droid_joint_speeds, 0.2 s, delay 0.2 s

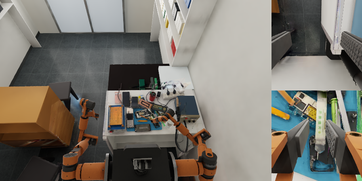R joints 141 -69 -139 -91 42 90 26, 487 -182 31, 35 15 -93, 37 -93 -1, 26. L joints -119 -88 105 -111 -13 138 -22, 456 392 161, 1 0 -100, -1 -100 0, 72. Camera -88 42 1437, 55 -3 -83, -4 -100 2

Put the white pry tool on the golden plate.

[-0.01, 0.00, -0.01, 0.03, -0.01, -0.04, -0.01, 0.62, 0.00, 0.00, 0.00, 0.00, 0.00, 0.00, 0.00, 0.00]
